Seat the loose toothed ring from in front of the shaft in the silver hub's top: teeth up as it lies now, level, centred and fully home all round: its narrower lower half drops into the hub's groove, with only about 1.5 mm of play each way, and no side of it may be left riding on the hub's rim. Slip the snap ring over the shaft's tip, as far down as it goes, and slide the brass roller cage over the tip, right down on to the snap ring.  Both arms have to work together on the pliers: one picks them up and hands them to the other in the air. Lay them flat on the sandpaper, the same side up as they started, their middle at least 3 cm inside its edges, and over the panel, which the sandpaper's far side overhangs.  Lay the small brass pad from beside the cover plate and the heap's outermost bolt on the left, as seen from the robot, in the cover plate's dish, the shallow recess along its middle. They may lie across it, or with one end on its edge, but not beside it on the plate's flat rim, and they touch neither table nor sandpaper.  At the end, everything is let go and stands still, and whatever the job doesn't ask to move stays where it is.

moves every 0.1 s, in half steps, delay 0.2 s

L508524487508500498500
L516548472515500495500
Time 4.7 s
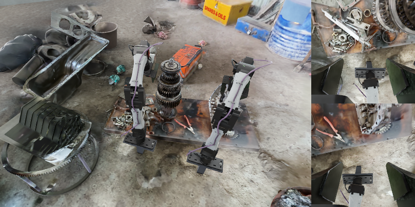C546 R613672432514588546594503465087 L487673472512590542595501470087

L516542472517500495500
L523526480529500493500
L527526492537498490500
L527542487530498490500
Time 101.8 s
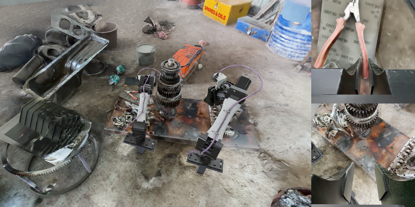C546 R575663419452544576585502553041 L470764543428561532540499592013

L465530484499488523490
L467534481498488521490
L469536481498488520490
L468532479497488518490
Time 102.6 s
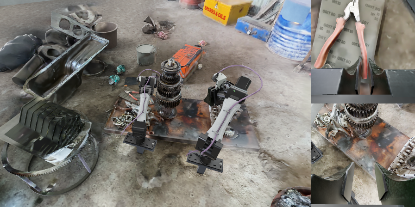C546 R575663419452544576585502553041 L469767544424557532538498593013

L471526476495492516490
L473524475494492514490
L478520476494494513490
L480516477492494509490
L486514481494496506490
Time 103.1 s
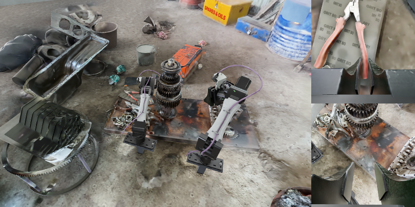C546 R575663419452544576585502553041 L468768544421553531536499593013

L491510486495498504490
L494510489
L495508491
L498506494
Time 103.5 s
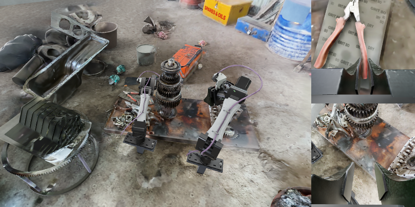C546 R575663419452544576585502553041 L467769542419551529535501594013

L499506496
L499506496
L499504496
L499504496
L499504498
L499504498
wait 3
L499502498497500497530
L499502498497500497530
L500500500499500498525
L508496504
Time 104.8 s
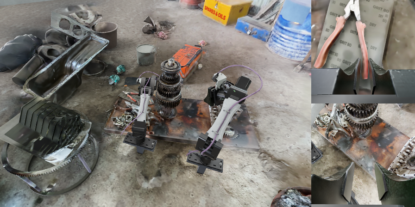C546 R575663419452544576585502553041 L466770541419552528534502594040

L508496504
L508494504
L508496504
L508462504
L508428504
L501394502501502497500
L494360502501504496500
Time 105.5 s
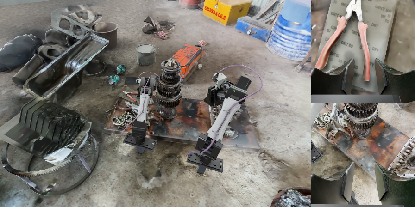C546 R575663419452544576585502553041 L465770540420553526534505594042

L472358496504508486500
L446368488505510477500
L433392486505512475500
L434416490509516474506
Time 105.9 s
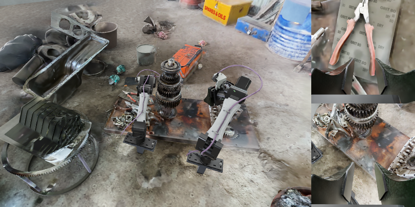C546 R575663419452544576585502553041 L463761533424561523536511592042

L447430492512524473506
L462432491513528475500
L465420496517530476508
L463414501521532479508
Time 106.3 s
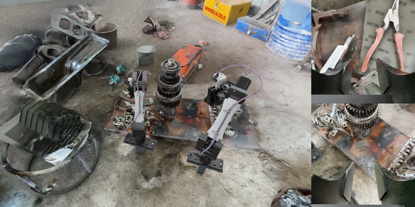C546 R575663419452544576585502553041 L451760520436575517541516590047

L460414494521534479505
L456418493519534481507
L453424492517534482507
L453428492515534483505
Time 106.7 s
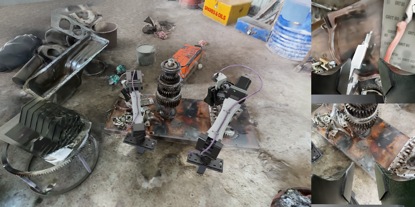C546 R575663419452544576585502553041 L443756508452586519553511584059

L453434485512536484508
L453438479510536486508
L456444474508536487505
L457450465504538486500
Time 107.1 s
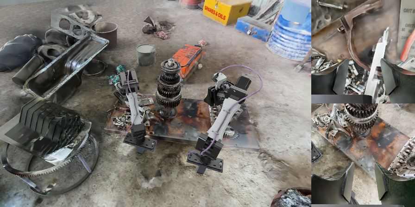C546 R575663419452544576585502553041 L436755501465591520562507579069

L458454459502538487500
L458456455500538487500
L459458450499538490500
L460458452497538490500
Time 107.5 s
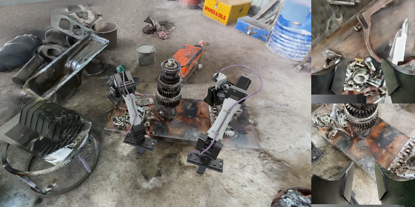C546 R575663419452544576585502553041 L428755489480597516572504570069

L461460458498536492500
L469458476503532497500
L470470493507528502500
L473478507510524505500
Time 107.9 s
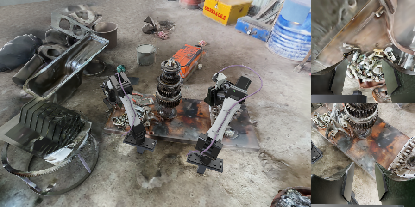C546 R575663419452544576585502553041 L424755478490599510579502562069

L472486511510520505500
L473492508508516506500
L475498508508512506500
L478502509508512504500
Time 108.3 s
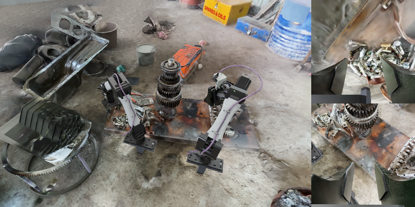C546 R575663419452544576585502553041 L422756476492599510583501556069

L478502511508510504500
L478502511508510504500
L478502511508510506500
L480498515509510508500
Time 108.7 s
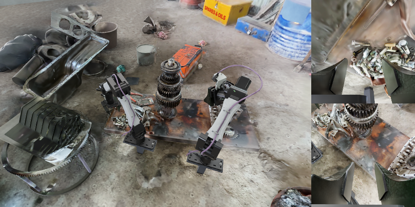C546 R575663419452544576585502553041 L421758474494599508584500554069

L480494517509508508500
L481492521511508507500
L481492521511506507500
L481490521511506509500
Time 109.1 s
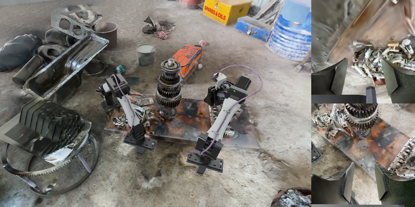C546 R575663419452544576585502553041 L421759473495600507585500553069

L481488521511506509500
L482490523511504509500
L485490519509504508500
L488490516508502506500
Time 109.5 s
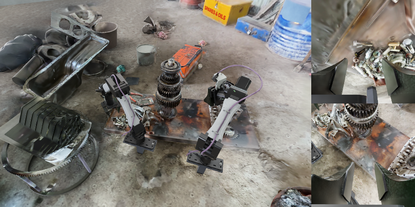C546 R575663419452544576585502553041 L420759473495600508586500551069

L493490511506500505500
L494490508
L497490503
L499490503
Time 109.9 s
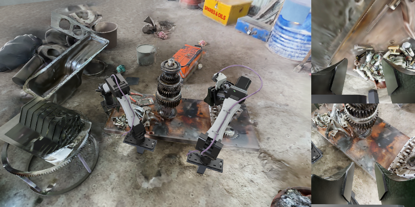C546 R575663419452544576585502553041 L419759475493599511586501550069

L499490503
L498490501
L500492500
L500496500
hold
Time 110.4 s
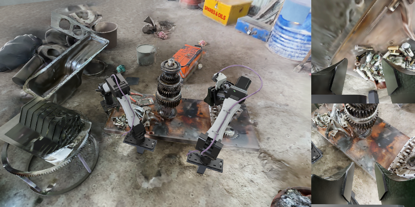C546 R575663419452544576585502553041 L419758476492599512586501550069

L501502497
L501502497
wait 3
L502520499499508498500
L502534499499516498500
L502536499499516498500
L503544501499514498500
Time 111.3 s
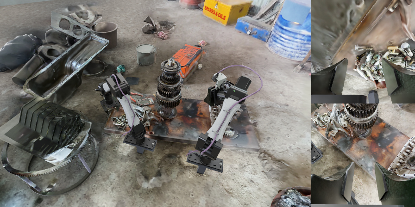C546 R575663419452544576585502553041 L419758476492599512587501549069

L503550501497512499500
L504554499497510497500
L505550496497508497500
L506546498497506497500
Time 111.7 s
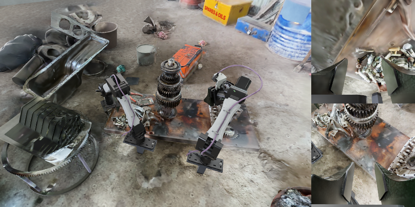C546 R575663419452544576585502553041 L418761476492599514589501545069

L504544499497506497500
L504548499497506497500
L508550498496506495500
L508544498496504495500
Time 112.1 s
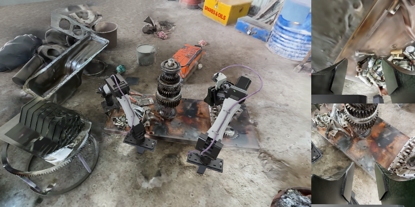C546 R575663419452544576585502553041 L418763476491599514590502545069

L508538498497504497500
L508532498497504497500
L507530496497504497500
L507530496496504495500
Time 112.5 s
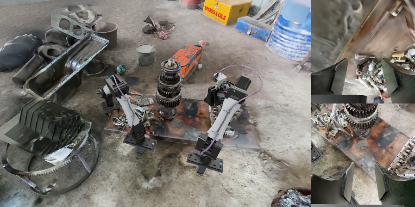C546 R575663419452544576585502553041 L418765476491599514590502544069

L507530496496504495500
L507526496496504495500
L504514499
hold
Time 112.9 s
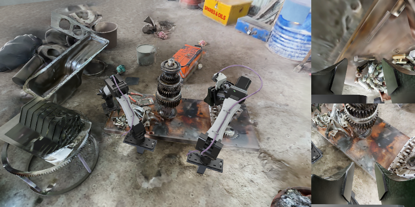C546 R575663419452544576585502553041 L419769475494599512590500543069

L499498504
hold
hold
L499498503501500502460
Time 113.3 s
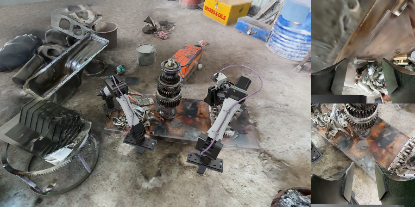C546 R575663419452544576585502553041 L419769475494599512590500543069

L499498503501500502460
L498498501501500502475
L499502498500500500493
L501504497
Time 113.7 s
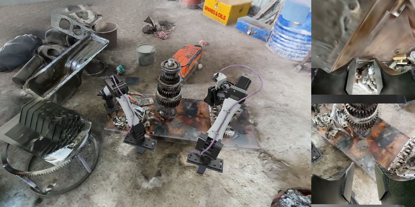C546 R575663419452544576585502553041 L419768476493599513591500542034

L502504499
L501504497
L501504497498500501507
L501504497
L501504497
L501504497
L501504497
L501504497
L499504496
L499504496
L501504496
L501504497
L501504497
L501504497
L501504497
L501488497499498498514
L501474497499498498506
L506464500499486498531
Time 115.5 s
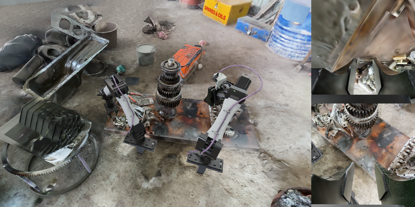C546 R575663419452544576585502553041 L419768476493599513591500542037

L508452504500476500524
L506452505500478500517
L503452503501484502500
L501452504501490502500
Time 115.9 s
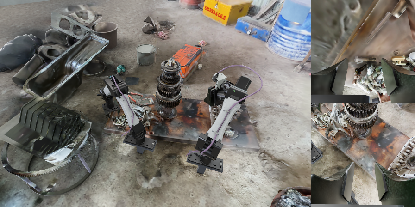C546 R575663419452544576585502553041 L420768476494599512587499549067

L499452504501494504500
L499452504
L499452504
L497454505
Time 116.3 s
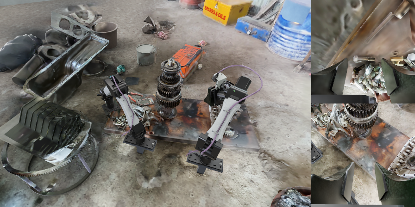C546 R575663419452544576585502553041 L420768475494599512586499551067

L494462506
L494478506
L495492504
L495498506
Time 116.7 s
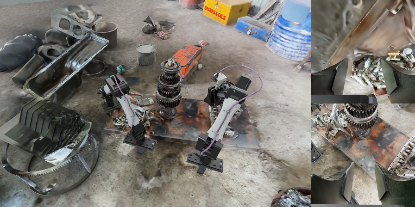C546 R575663419452544576585502553041 L420763475492599512585500552067

L494498506
L494498506
L497500505
hold
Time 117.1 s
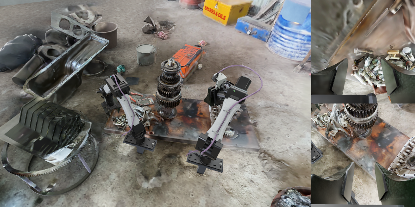C546 R575663419452544576585502553041 L420762476492599512585500552067

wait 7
L500512500500516500500
L502522499500530500500
L504524499500530500500
L508530498499528498500
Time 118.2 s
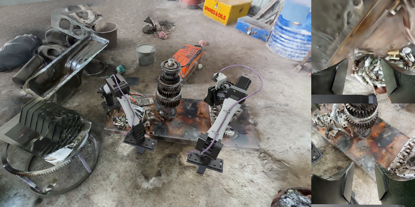C546 R575663419452544576585502553041 L419762476492599512588501548067

L509538495499522496500
L511542494499520496500
L512548492498516494500
L514552491498512494500
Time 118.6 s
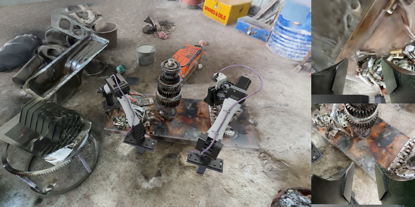C546 R575663419452544576585502553041 L418763477491599513591503541067

L517554488498510492500
L519548488498508492500
L520544485498506492500
L520538485498506492500
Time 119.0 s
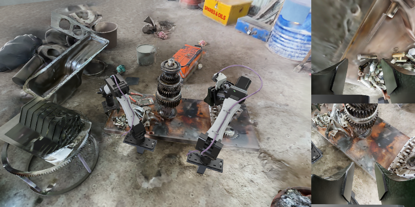C546 R575663419452544576585502553041 L417765477490599514592503538067

L520536485497506490500
L522536484497506490500
L522536484497506490500
L520532485497504490500
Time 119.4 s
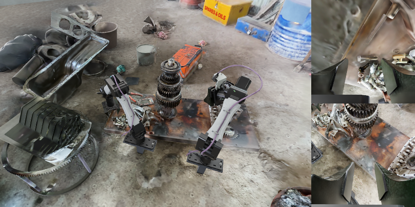C546 R575663419452544576585502553041 L418767477491599514593503538067

L514518491498504494500
L504506499
L503504501
L503504501
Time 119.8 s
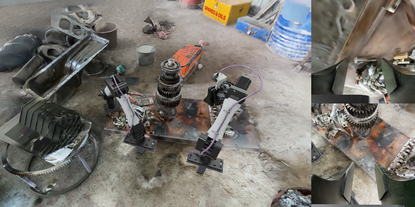C546 R575663419452544576585502553041 L420769475494599512593501536067

L503504501
L503504501
L503504501
L503504501
L503504501
L503504501
L503504501
L503504501501502502494
L501504502497502505494
L503504501497500505464
L504504501499500504468
L501502497499498503480
L498502494497498503487
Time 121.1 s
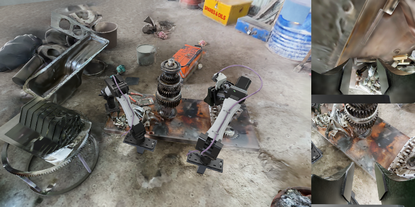C546 R575663419452544576585502553041 L420770476493599513594502535044

L498502494497498503487
L498502494499498503487
L501502496
L501502496
L501502496
L501502496
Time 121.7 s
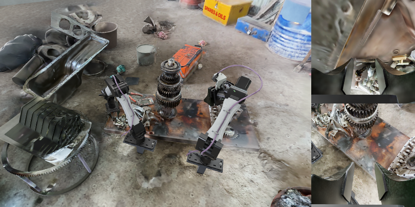C546 R575663419452544576585502553041 L420770476492599513594503535044

L501502496
L501502496
L501502496
L501502496
L501502496
L501502496
L501502496
L501502496
L501502496
L501470496
L501438496
L510404505
L517370520
L531372545501496502490
L537390564503494503490
L547414563500490500490
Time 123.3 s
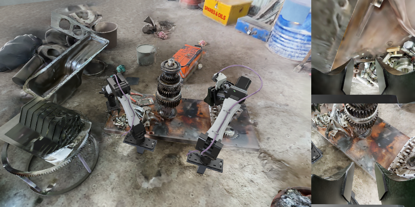C546 R575663419452544576585502553041 L423760479493599513594502533044

L536436533496488499490
L532438534496488501490
L534440540496486501490
L542438552497488503490
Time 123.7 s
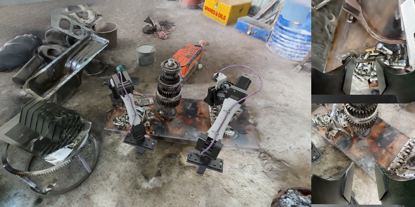C546 R575663419452544576585502553041 L431754488494599514595501532044

L534450542496490501490
L541464535494490500490
L541472531491488499490
L549470543492486501490
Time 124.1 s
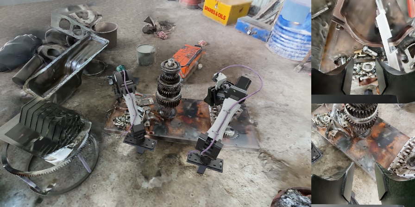C546 R575663419452544576585502553041 L439748498494599516594501533044

L538468534494488502490
L543474535494490502490
L545480530494488500490
L551486542494488502490
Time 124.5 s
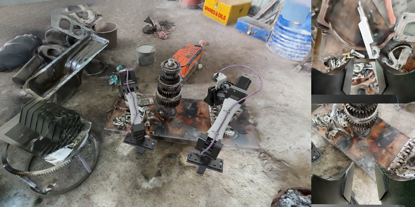C546 R575663419452544576585502553041 L448747506494599515594500534044

L541486529494488502490
L545492528496490501490
L546498525496488501490
L555506533497488503490
